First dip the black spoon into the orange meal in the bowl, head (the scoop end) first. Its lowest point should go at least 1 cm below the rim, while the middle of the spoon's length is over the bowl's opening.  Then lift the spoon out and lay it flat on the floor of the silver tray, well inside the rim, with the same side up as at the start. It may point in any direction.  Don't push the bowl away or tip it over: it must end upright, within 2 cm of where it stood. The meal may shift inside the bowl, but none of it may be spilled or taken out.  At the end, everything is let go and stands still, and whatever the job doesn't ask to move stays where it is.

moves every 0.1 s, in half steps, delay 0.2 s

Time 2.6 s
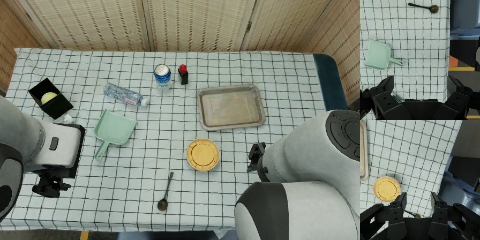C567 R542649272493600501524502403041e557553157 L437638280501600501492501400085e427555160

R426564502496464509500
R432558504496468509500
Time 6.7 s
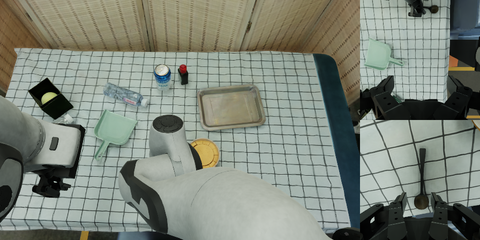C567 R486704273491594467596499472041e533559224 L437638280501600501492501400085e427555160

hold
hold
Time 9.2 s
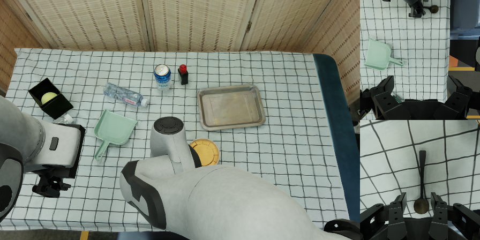C567 R486707273491594467596499472041e532560226 L437638280501600501492501400085e427555160

R503526507
R503526507
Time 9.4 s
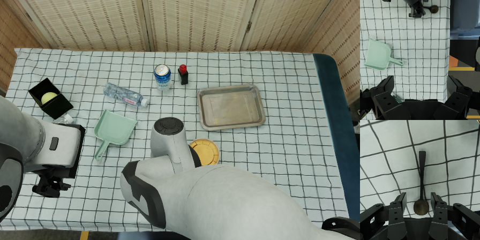C567 R486708273491594467596499472041e532561226 L437638280501600501492501400085e427555160

R501526506
R500526508
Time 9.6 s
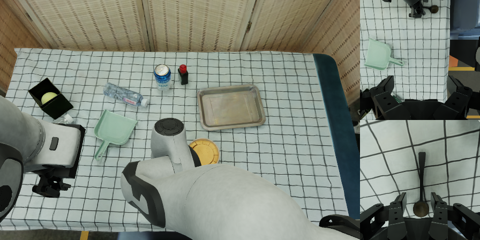C567 R486709273491594467596499472041e532561227 L437638280501600501492501400085e427555160

R500526508
R500526508
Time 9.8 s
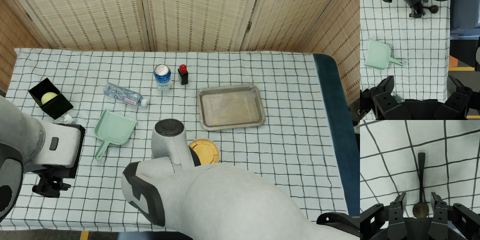C567 R487710273491594467596499472041e531562227 L437638280501600501492501400085e427555160

R499522508
R499518508
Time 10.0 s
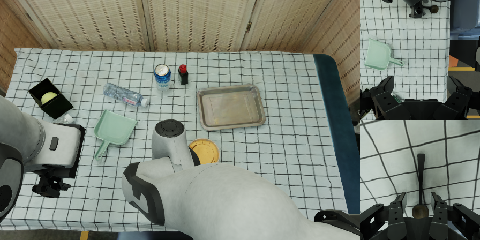C567 R487711273491594467596499472041e531562228 L437638280501600501492501400085e427555160

R498514510
R496512509
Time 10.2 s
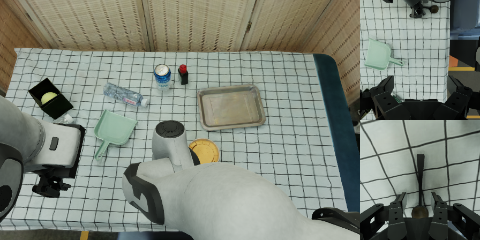C567 R487712273491594467596499472041e531562228 L437638280501600501492501400085e427555160

R497510507
R499510508
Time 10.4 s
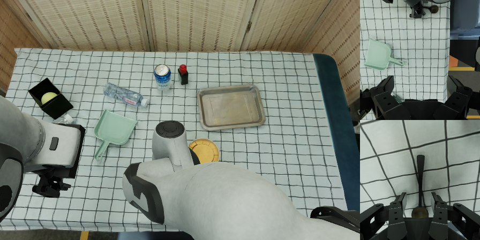C567 R487712273491594467596499472041e531563229 L437638280501600501492501400085e427555160

R500500500
hold
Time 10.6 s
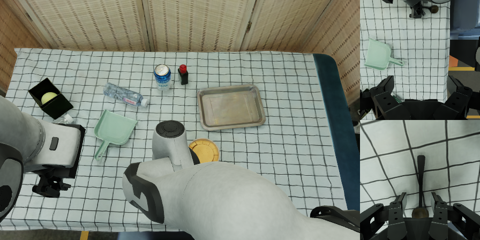C567 R487712273491594467596500472041e531563229 L437638280501600501492501400085e427555160

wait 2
R500498500500500500460
R500496500500500500460
R500494498500500500463
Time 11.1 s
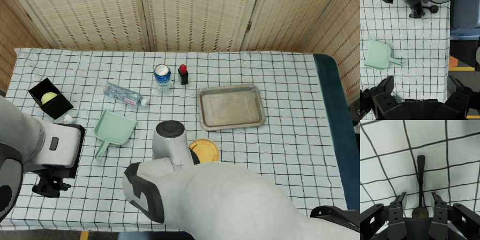C567 R487712273491594467596500472037e531562229 L437638280501600501492501400085e427555160

R501494496500500500472
R499494494500498500481
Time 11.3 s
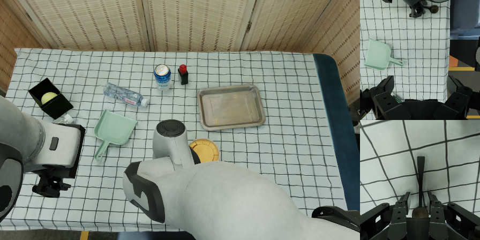C567 R487712274490594467596500471019e531562229 L437638280501600501492501400085e427555160

R497494493500498500489
R498494491500498500494
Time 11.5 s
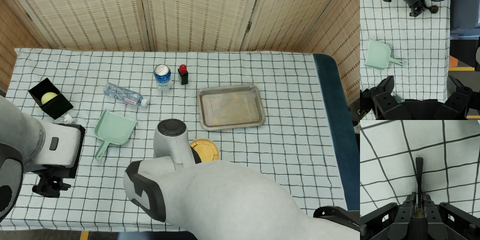C567 R487712274490594467596500471005e531562229 L437638280501600501492501400085e427555160

R498494491500500500494
R498494491500500500494
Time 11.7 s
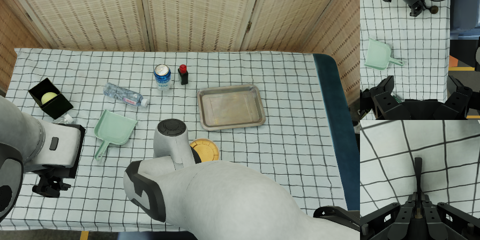C567 R487712274490594467596500472005e531562229 L437638280501600501492501400085e427555160

R499494494
R499494494
R501494494
R501494494
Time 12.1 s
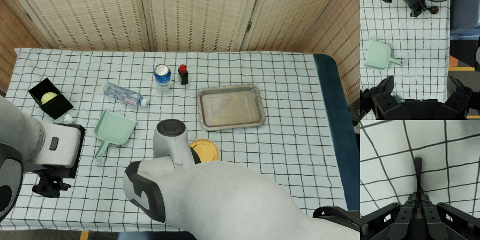C567 R487711274490594467596500472005e531562228 L437638280501600501492501400085e427555160

R503494494
R503494494
R503496494
R503498494
hold
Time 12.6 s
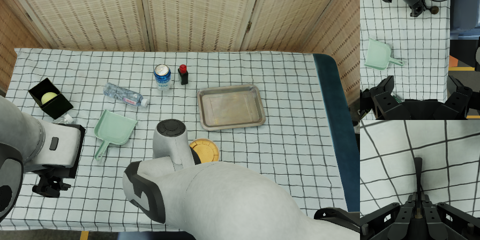C567 R487711273490594468596500472005e531562228 L437638280501600501492501400085e427555160

hold
hold
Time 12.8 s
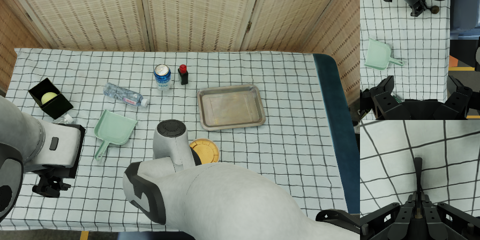C567 R487711273490594467596500472005e532562228 L437638280501600501492501400085e427555160

hold
hold
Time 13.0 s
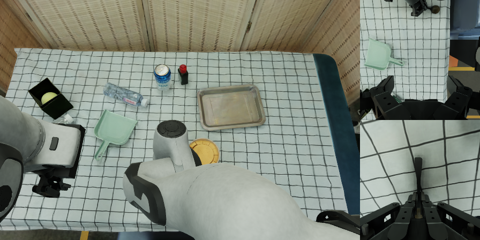C567 R487711273490594468596500472005e532561227 L437638280501600501492501400085e427555160

R501478504
R501456504502502498494
R505436507511508494494
R509422506522512490494
R517416505531516486494
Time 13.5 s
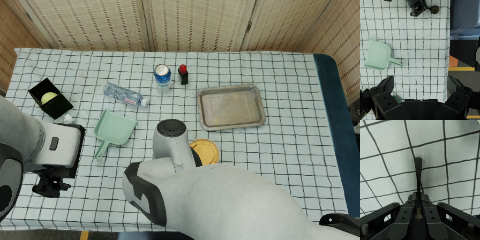C567 R486708274489595469595501470005e533560225 L437638280501600501492501400085e427555160

R523418506540520481494
R528422511544522480494
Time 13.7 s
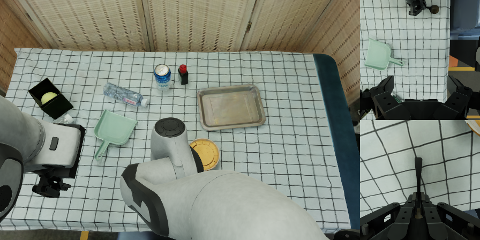C567 R486702275491596475594500466005e535557220 L437638280501600501492501400085e427555160

R532426514544524480494
R537432519544524480494
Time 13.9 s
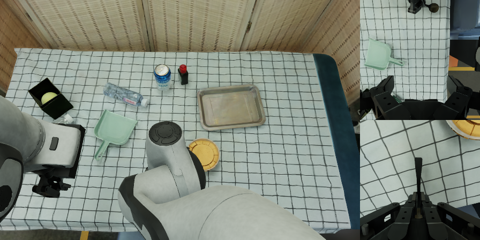C567 R487696276495599486592499461005e537553213 L437638280501600501492501400085e427555160

R542436526543524480494
R547442533543526478494
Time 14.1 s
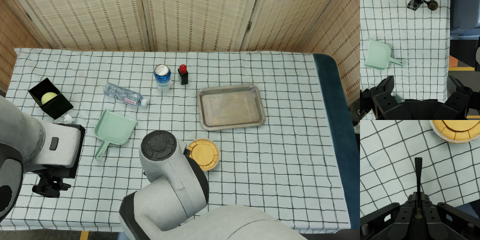C567 R489690277500600497590498455005e540551207 L437638280501600501492501400085e427555160

R548446539543526478494
R551454544541526477494
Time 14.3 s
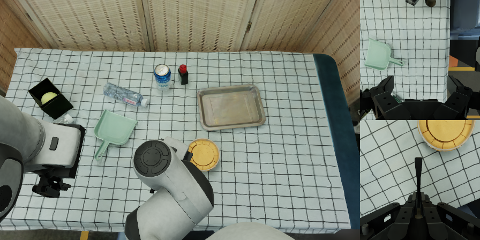C567 R492686279506600507586498450005e543549203 L437638280501600501492501400085e427555160

R556462549539526475494
R565470553536526470494
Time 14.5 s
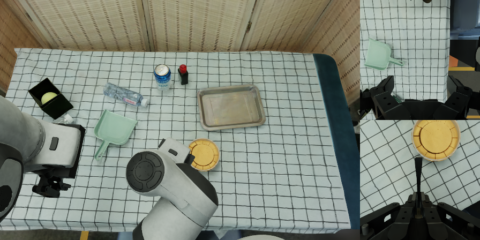C567 R494682282512598518583500444005e545549200 L437638280501600501492501400085e427555160

R569474558537526468494
R565478563537526466494
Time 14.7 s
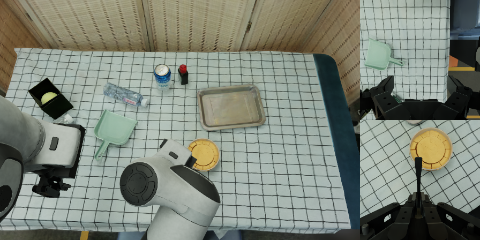C567 R498680284520595526579500439005e546548199 L437638280501600501492501400085e427555160

R560478568537526466494
R556486572533526467494
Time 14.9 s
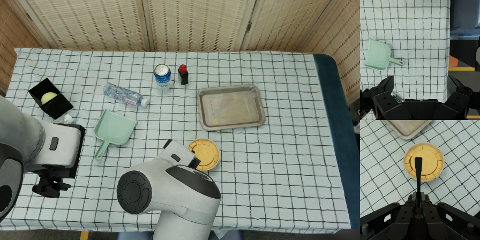C567 R504679287529590532575499434005e546548198 L437638280501600501492501400085e427555160

R551496573528524469494
R535504562521516477494
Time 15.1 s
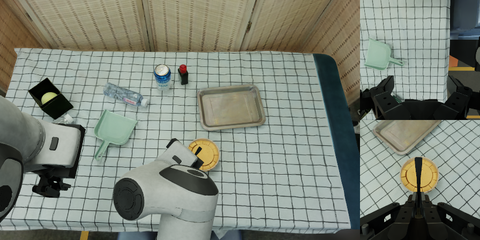C567 R508677290538585538571500430005e545548199 L437638280501600501492501400085e427555160

R528514558513510484494
R525520553508506489494
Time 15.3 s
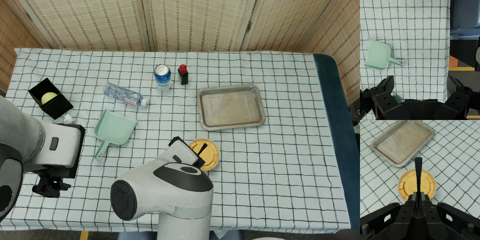C567 R512676293544580540567500426005e544549201 L437638280501600501492501400085e427555160

R525520550506504491494
R526518548505502493494
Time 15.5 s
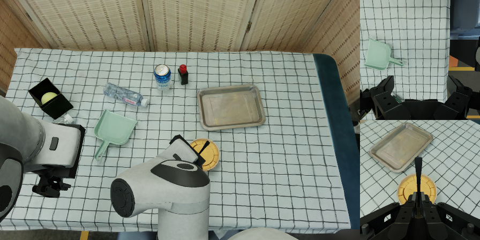C567 R513677295546579541566500425005e543550203 L437638280501600501492501400085e427555160

R522516545503502494494
R515512539503502494494
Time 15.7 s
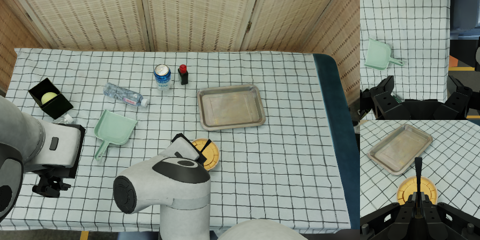C567 R515679297548578541566499425005e542550205 L437638280501600501492501400085e427555160

R511514537
R509516536
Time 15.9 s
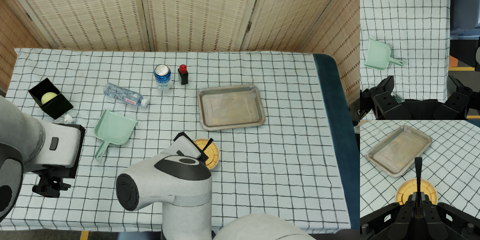C567 R516679297548578541565499424005e542550206 L437638280501600501492501400085e427555160

R511520537
R511522537
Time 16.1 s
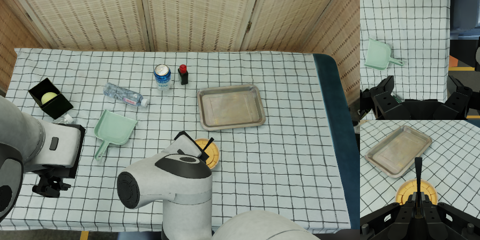C567 R516680298548578541565499424005e542550207 L437638280501600501492501400085e427555160

R510518534
R506514534
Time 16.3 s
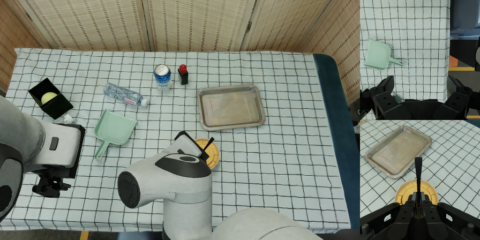C567 R517681298549577541565499424005e541551208 L437638280501600501492501400085e427555160

R504510531
R502508531
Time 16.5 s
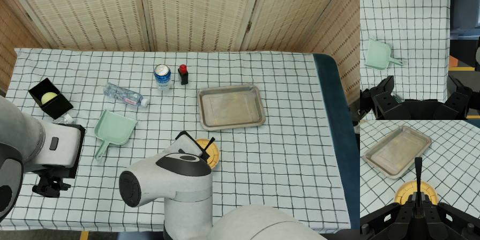C567 R518682299549577540565498424005e541551208 L437638280501600501492501400085e427555160

R502508531
R502508531
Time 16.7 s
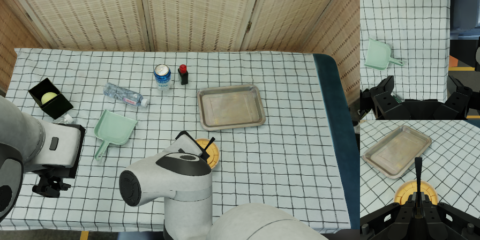C567 R517681299549577541565498424005e541551209 L437638280501600501492501400085e427555160

R503508525
R501508518
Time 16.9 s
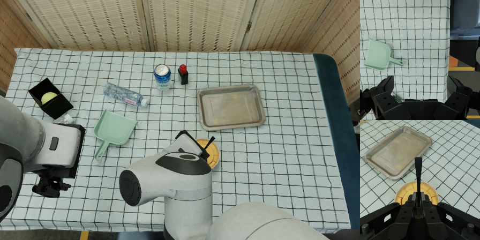C567 R518681300550576541565499424005e541551209 L437638280501600501492501400085e427555160

R498506510
R497502504
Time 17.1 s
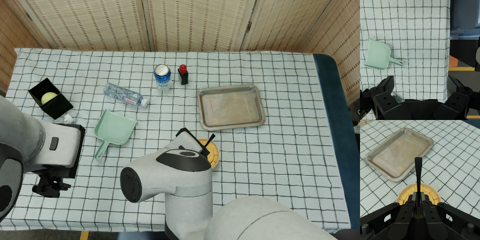C567 R518682302550576541565499424005e540552211 L437638280501600501492501400085e427555160

hold
R499496496
